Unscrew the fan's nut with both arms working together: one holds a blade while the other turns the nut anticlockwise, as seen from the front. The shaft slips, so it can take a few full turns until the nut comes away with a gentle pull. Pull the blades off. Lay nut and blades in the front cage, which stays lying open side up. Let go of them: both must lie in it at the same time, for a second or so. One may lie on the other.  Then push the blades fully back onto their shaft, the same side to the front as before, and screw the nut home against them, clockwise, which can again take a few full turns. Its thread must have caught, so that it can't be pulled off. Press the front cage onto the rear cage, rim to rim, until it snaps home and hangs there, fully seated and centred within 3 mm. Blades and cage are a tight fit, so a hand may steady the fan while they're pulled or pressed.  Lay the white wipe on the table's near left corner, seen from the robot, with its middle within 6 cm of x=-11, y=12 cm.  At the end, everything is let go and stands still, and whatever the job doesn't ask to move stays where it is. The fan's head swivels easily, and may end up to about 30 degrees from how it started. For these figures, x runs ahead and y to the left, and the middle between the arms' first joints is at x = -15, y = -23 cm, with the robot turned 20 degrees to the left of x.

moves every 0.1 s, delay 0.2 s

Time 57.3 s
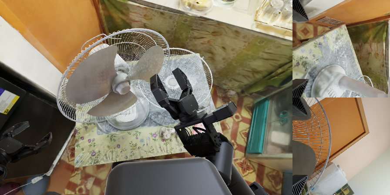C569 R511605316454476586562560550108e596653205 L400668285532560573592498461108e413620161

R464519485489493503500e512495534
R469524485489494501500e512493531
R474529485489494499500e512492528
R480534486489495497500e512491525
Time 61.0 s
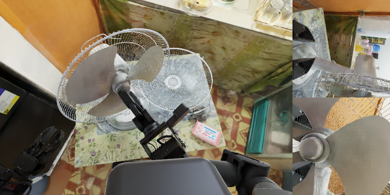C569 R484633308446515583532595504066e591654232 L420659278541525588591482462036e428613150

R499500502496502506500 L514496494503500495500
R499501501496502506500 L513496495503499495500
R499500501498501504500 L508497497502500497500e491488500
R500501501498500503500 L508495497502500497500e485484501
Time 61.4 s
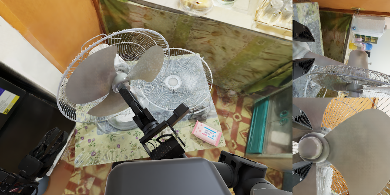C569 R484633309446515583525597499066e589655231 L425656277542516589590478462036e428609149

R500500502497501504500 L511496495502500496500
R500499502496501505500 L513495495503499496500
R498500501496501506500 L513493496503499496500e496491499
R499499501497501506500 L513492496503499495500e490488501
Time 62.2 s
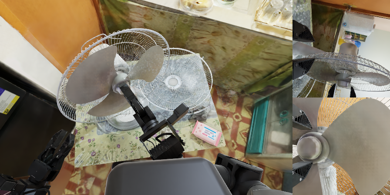C569 R483633310446515583513599491066e586657229 L434651274541504591588472461036e426604148

R499500501497501504500 L514493495503500495500
R500500502497501504500 L513494496503499496500
R499500501497501504500 L512492497504499496500
R500500501498501504500 L512491498504499495500e493499502
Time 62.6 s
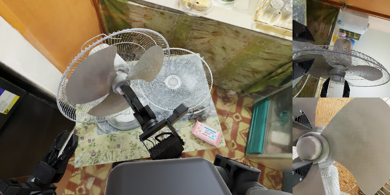C569 R483633310446515582508599487066e585657228 L438647273540497592587470461036e425603148

R499500501498501504500 L510493498503499496500e487496504
R500501501498501503500 L512496497502500496500
L512494498504499496500
R500500501498500502500 L512492499505499495500
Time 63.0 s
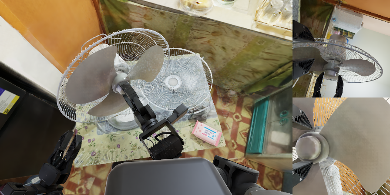C569 R483633310446515583503599484066e584658227 L443644272538490592586467461036e425603148

R500500501498501502500 L511492500505499495500e497507503
R500498501499501503500 L511492500505498495500e494506504
L511495499503499496500
L510495501503499496500
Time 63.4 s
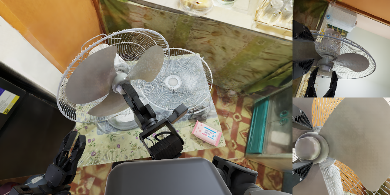C569 R483633310446515583501599483066e583658226 L447640272535480591584464460036e427606148

L510492503505499495500
L511491503506499494500e499515506
Re501499505 L512492503506499494500e496516507
Re502499506 L512494503505500495500
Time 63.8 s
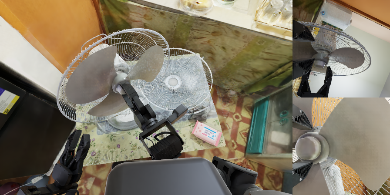C569 R483633311446515583500598482066e583658226 L452637273532471590582461459036e428611150

L510493506505499495500
L509492508505499494500
L509492509505499494500e499520510
L507493509505499495500e496519512
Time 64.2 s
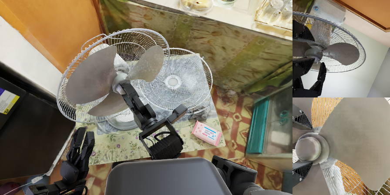C569 R483633311446515583499598482066e583658227 L456635275529463588580458456036e428617152

L507495510504500496500
L504496513503500497500
L502496514503499497500
L501496513503499497500e495515513
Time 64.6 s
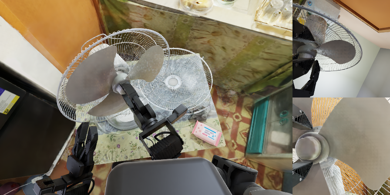C569 R483633310446515583500598482066e583658227 L458632280526456586578456455036e428625156

L500496513e490512513
L501496514
L500496514
L499494513
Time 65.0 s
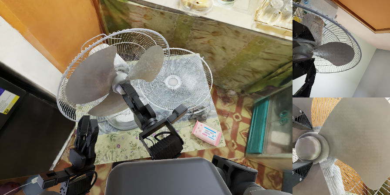C569 R483633311446515583500598482066e583658227 L458631285524455586577455455036e426629160

L499496508
L501495507
L502495508
L502494508
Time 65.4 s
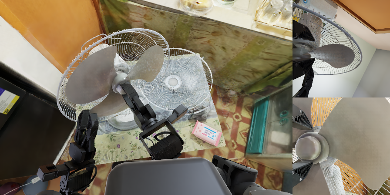C569 R483633311446515583500598482066e583658228 L457630289524455586577455455036e425631162

Re502498505 L502495508e494505507
Re502498506 L502495507e494504507
L503495505
L502496505
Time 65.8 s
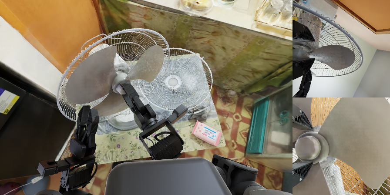C569 R483633311446515583500598482066e583658228 L458628292524454586577455455036e425633164

L502496505
L502496504
L502497504
L502497504
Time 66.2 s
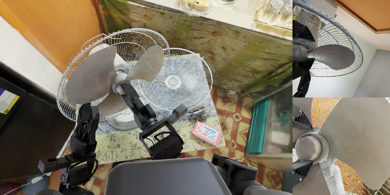C569 R483633310446515583500598482066e584657229 L459627294524454586577455455036e424634165

L502496504
L502496504
L502496504
L501497504
